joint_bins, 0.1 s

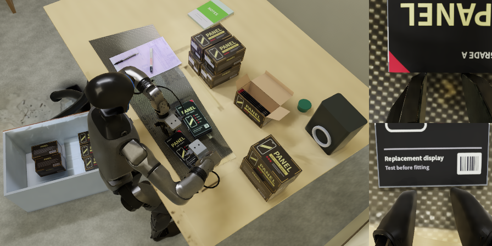R joints -32 -79 33 -8 14 11 70, 223 -196 17, -4 42 -91, 100 7 -2, 27. L joints -74 42 -72 -19 -66 63 -6, 208 -11 14, 2 -44 -90, -100 -9 2, 27. Camera -143 -597 1239, 30 42 -86, 82 -58 1

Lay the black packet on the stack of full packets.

127 129 128 125 128 132 128 83 127 126 129 130 127 129 128 82
